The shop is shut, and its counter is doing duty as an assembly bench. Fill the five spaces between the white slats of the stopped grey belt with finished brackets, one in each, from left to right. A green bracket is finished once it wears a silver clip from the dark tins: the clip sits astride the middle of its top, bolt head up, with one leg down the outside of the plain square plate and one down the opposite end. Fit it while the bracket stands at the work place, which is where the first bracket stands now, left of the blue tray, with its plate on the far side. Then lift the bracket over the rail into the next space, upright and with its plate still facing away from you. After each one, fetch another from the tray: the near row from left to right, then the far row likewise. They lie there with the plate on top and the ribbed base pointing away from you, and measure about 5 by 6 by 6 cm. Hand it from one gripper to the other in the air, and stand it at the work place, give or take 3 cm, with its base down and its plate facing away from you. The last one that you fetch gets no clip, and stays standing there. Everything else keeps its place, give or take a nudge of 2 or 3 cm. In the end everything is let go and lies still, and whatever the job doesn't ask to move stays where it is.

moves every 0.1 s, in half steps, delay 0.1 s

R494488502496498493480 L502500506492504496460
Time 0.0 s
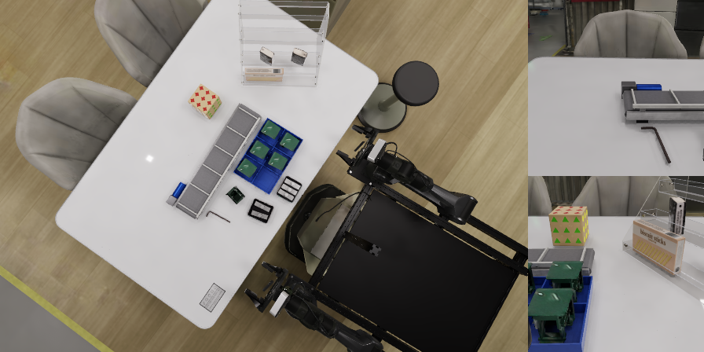C587 R570757294415512551552499586089 L492755175417504555556504583090

R488478500488498486480 L500500512486506490460
R474456508483498478490 L502496521477510487460
R464438511481496472500 L500480526472514487476
R450434519479496468500 L499468532469516489489
R439438521476498468500 L498468533467518490500
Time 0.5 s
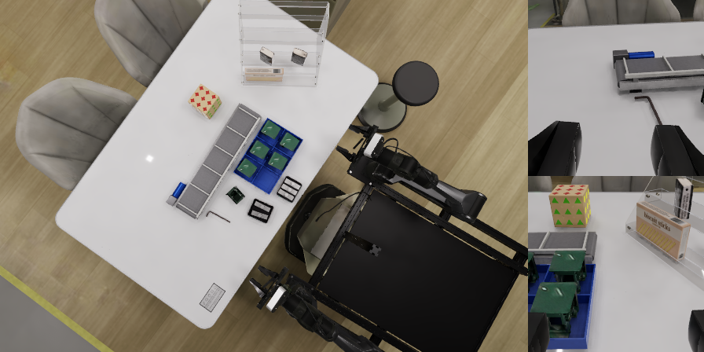C587 R567751296417529548550500586070 L492758178421520558561510579033

R455462515483498478500 L498470526478512495500
R452470518484500479500 L498474526480514494500
R443472523486500476500 L497476528477516494500
R451474520488500479500 L498476526482514495500
R445476522488500479500 L497476528482514495500
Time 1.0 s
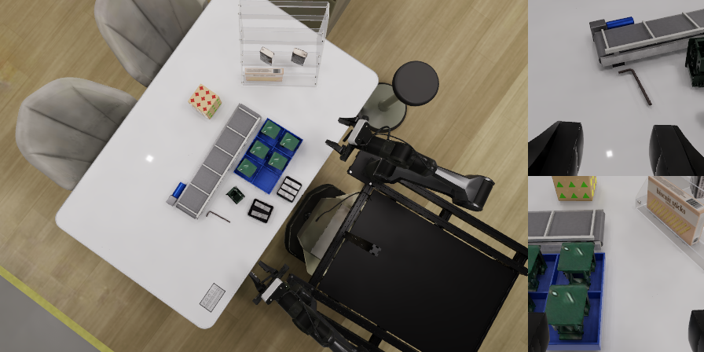C587 R556744299424550541549503587070 L492756183430538560570519569033

R437482525488500474500 L497478531480516494500
R445484522490500478500 L497478528482516495500
R442490521490500478500 L497478531482518495500
R438496522489500476500 L498480533481518493500
R442494521490500478500 L498482533485518491500
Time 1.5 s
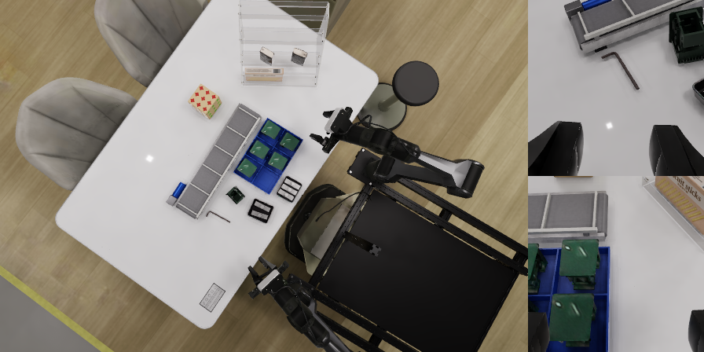C587 R543743304434566535550504586070 L492756188438551560578526557033

R441502520492502477500 L499482534485518491500
R438508519492502477500 L501484538485520491500
R448506515491502479500 L501484535487518492500
R449512517493502478500 L504486538486520490500
R448514515493502476500 L506488542485522488500
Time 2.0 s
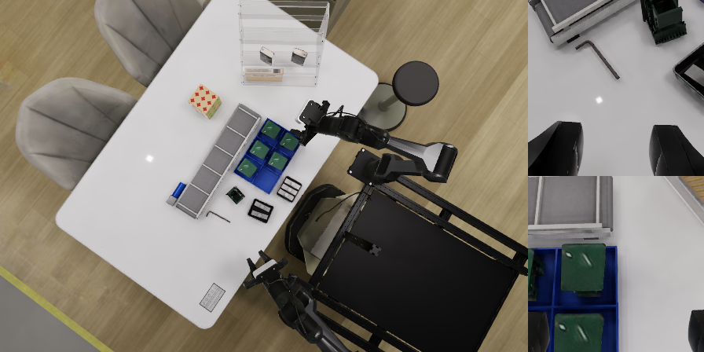C587 R527748308447579529551503586070 L492757193449564558586529543033

R461508509495502482500 L506486539488520489500
R472506509496502483500 L509490542485522488500
R477504508497502485500 L512494547484526487500
R490490507501500490500 L514496553480530484500
R506478501 L516498554480532484500
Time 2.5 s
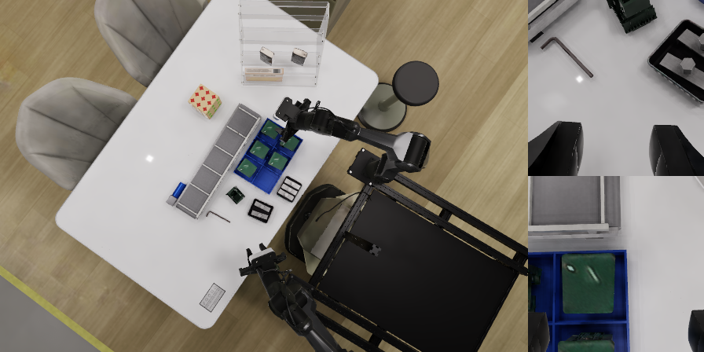C587 R516756311458588524553501585070 L491759200464576554593527525033

R516468499 L519502554480534484500
R521462498 L522502552482534483500
R521462498 L527504552482536481500
R521464498 L529504551482536481500
R521464498 L533506550484536479500
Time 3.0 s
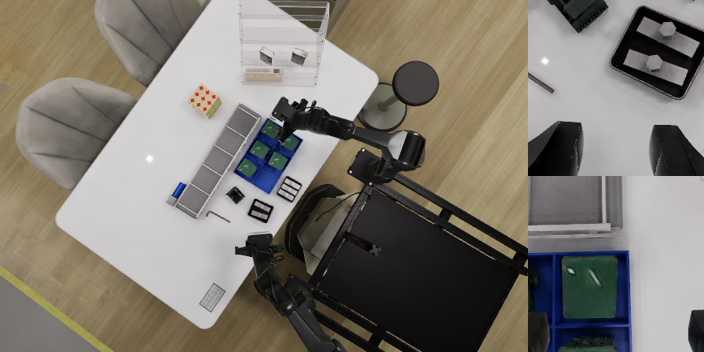C587 R515758311460588524552501585070 L492764210483588545598519499033

R521462498 L535504546486534478500
R521464498 L534496533491526482500
R521464498 L534490526495522484500
R521464498 L534488523496520486500
R522464500 L535486520497520485500
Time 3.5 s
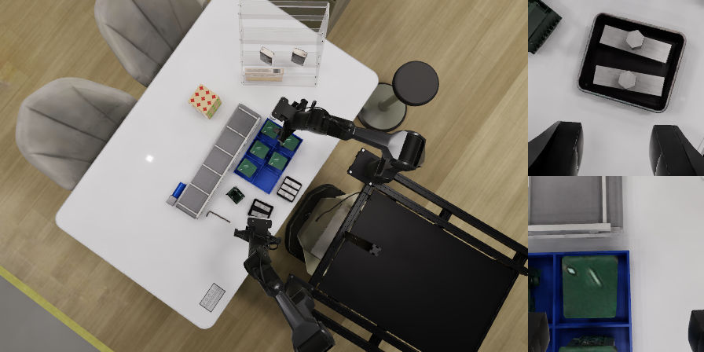C587 R515758311460588524552501585070 L494769218498593536597510479033

R522462500 L534484518497518485500
R517466501 L532478512498514487500
R514466500 L534478511498512487500
R514466500 L534478511500512486500
R514466500 L537478512500514486500
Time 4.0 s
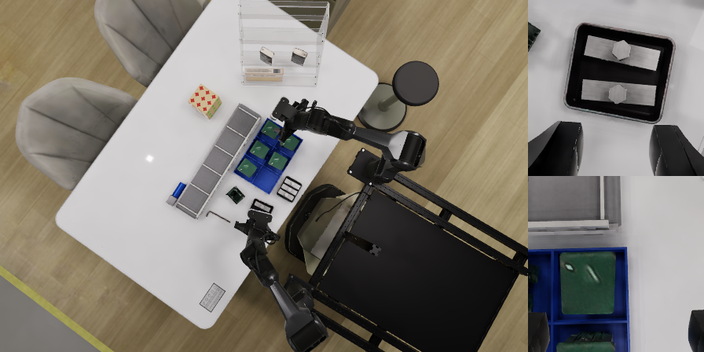C587 R516758311461589524552500585070 L495772221505595532595505470033

R514466500 L535476510500514486500
R514466500 L533472507501510487500
R510474501 L532468501502506489500
R507484500 L531466499503504491500
R503496501 L531464499503504491500
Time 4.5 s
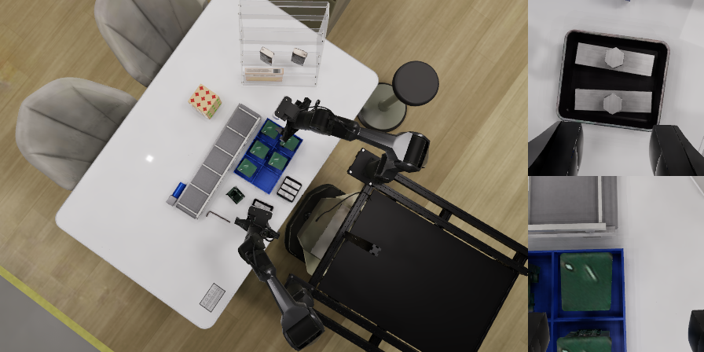C587 R517754311460588525553500585070 L495774222509595529594502466033

L531464499503504491500
L531466499503504491500
L529466497503504491500
L529466497503504491500
L529466497503504491500
L529466497503502491500
L529466497503502491500
L527470497504502492500
L522470497504502492500
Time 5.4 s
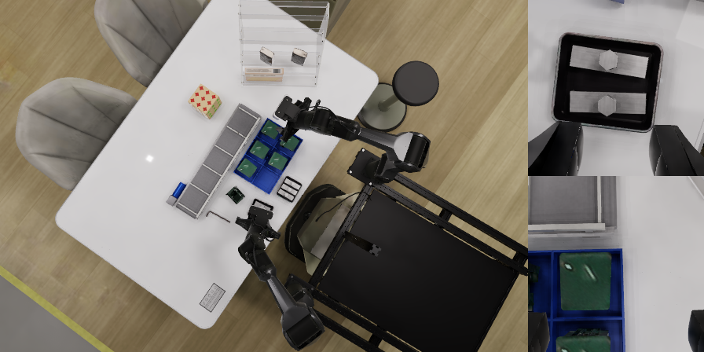C587 R517753311460588525552499585070 L496774223510595529594500465033

L522470497503502493500
L522472497503502493500
L521472496503502493500
L521472496503502493500
L521472496503502493500
L521472496503502493500
L521472496504502495500
L521472496504502495500
L518478498
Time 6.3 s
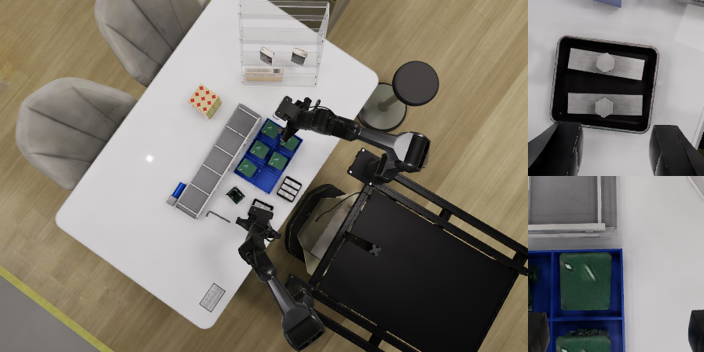C587 R517753311460588525552499585070 L497772223511595530594500465033

L515482497
L515484497
L515484497
L515484497
L515484497
L515484497
L513486498
L509490499
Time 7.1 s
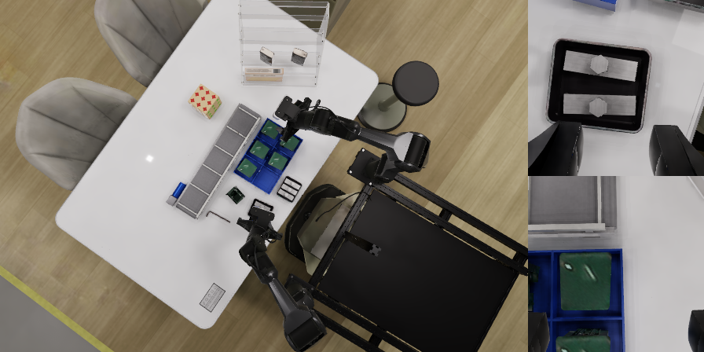C587 R517753311460588525552499585070 L498771222512594530594499465033

L504494499
hold
hold
hold
L480518499498496501500
L460538493495492503500
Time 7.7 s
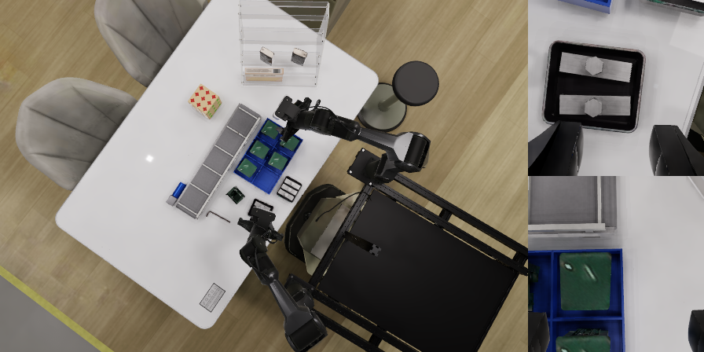C587 R517753311460588525552499585070 L499770222513594531594499465033

L461558499495492503500
L470574505495494503500
L489580509
L502578513
L506568513
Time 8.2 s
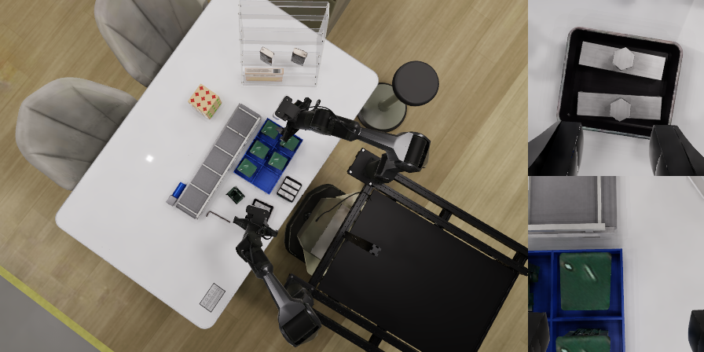C587 R517753311460588525552499585070 L494780224510595530595500468033

L505558511
L503548508498502501500
L503542505
L503532501
L502522496
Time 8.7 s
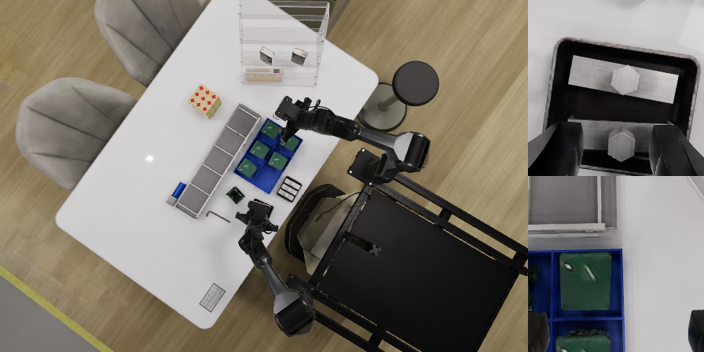C587 R517753311460588525552499585070 L495788227510595530595500468033

L503514493497500499473
L502512492497500499473
L502512492497500499487
L502512492497500499494
L502514492497500499494
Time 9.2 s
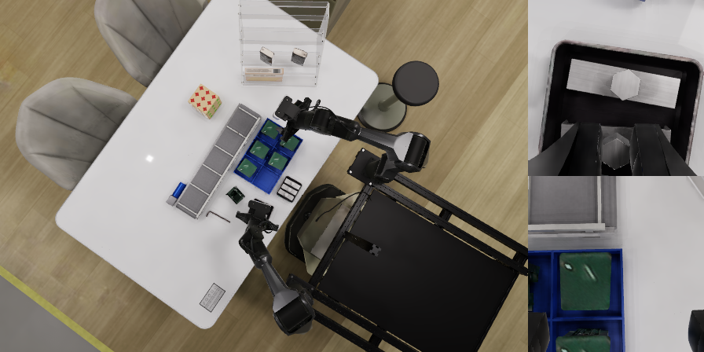C587 R517753311460588525552499585070 L495789227511595530595500468013

L502514492497500499494
L501486490
L499458491497500502490
L496422491
L493396493
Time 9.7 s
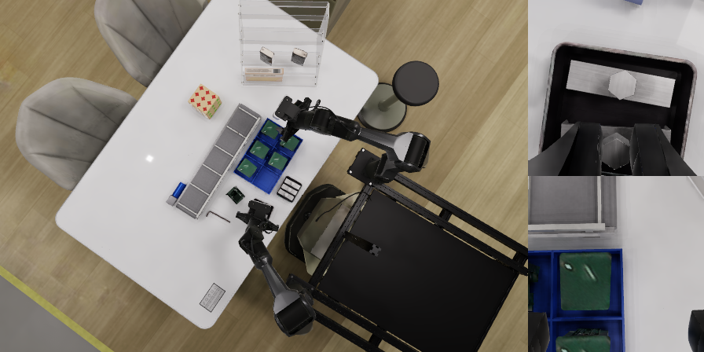C587 R517753311460588525552499585070 L496786227511595530595499467013

L472404502500510507490
L451424509500520512490
L436456519504528514490
L431480526505534516490
L431498529507538517490
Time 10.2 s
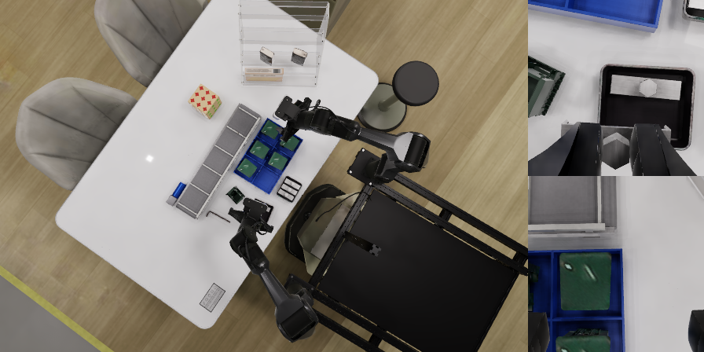C587 R517753311460588525552499585070 L489769231510594532590505457013

L435502529508536516490
L451500520506528513490
L459498518506522508490
L465494516506518508490
L467494515506516508490
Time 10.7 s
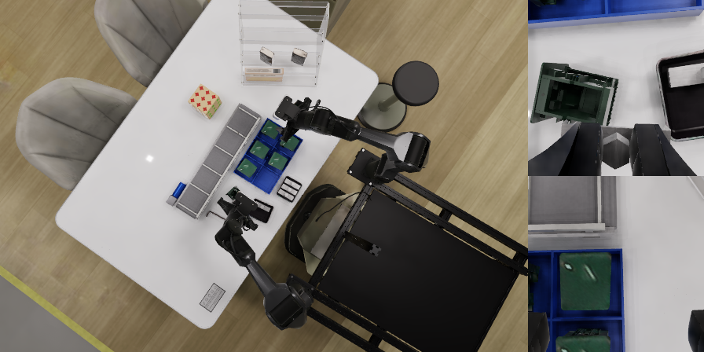C587 R517753311460588525552499585070 L478769236509594534577514438013

L472494512504514507490
L479494509503510505490
L481492508503508505490
L483490507503508505490
L480490506505508504490
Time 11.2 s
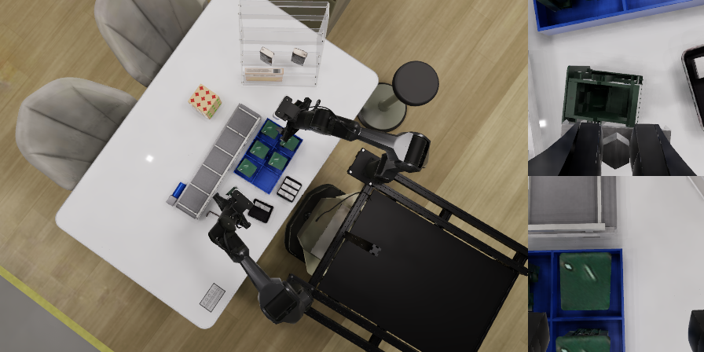C587 R517753311460588525552499585070 L474770239509593534570518431013

L480490506505508504490
L483492504505506504490
L489492502
L494490502
L496490501
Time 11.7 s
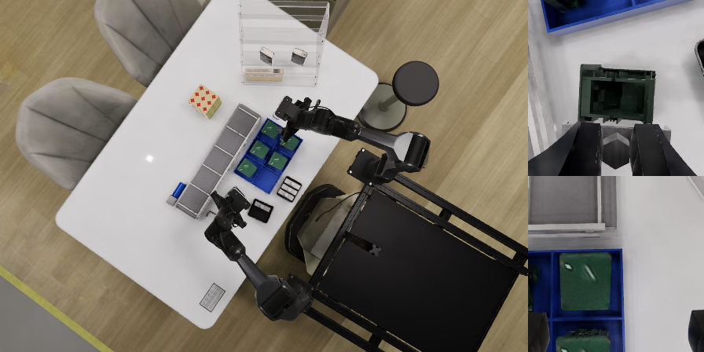C587 R517753311460588525552499585070 L471770240510593535566520428013

L496488501
L497490499
L497490499
L496490498
L496490498
L497490499
L497490499
L497490499
L497490499
L497490499
L508502512499498503490
L521512525
L519520526498498504490
L516528521
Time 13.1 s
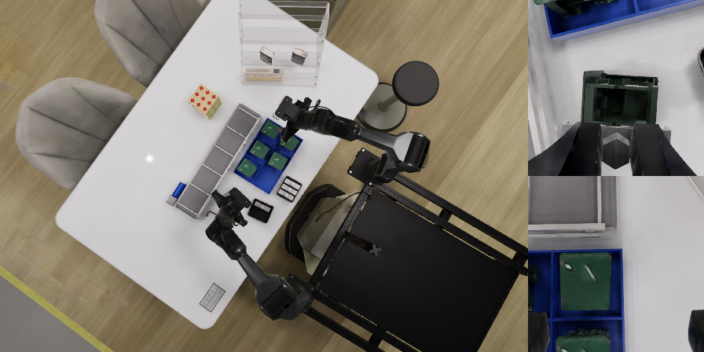C587 R517753311460588525552499585070 L473770242509593536567521428013

L507532507
L501532502
L497522502
L492512506
L492506506
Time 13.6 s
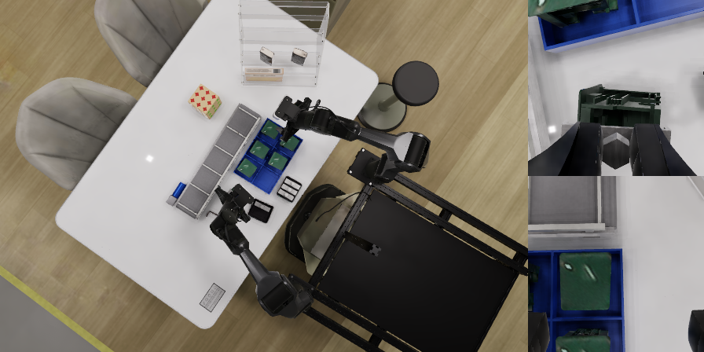C587 R517753311460588525552499585070 L474774244509593535567521429013

L492502506
L493508504496498501490
L495514503492496496490
L497516502489494495490
L497516499489492495490
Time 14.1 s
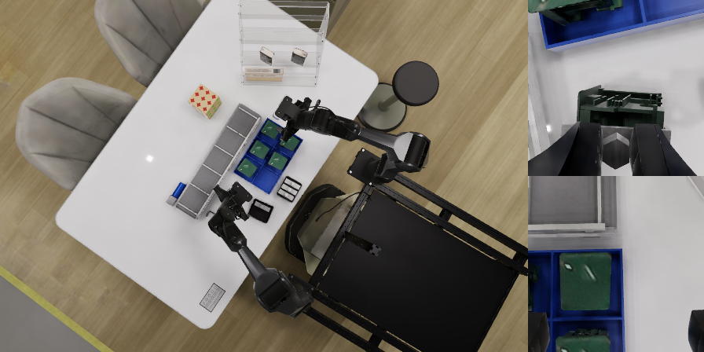C587 R517753311460588525552499585070 L473776246510594534568518429013

L499510498493494497524
L499506498496498501524
L501504497497500502517
hold
hold
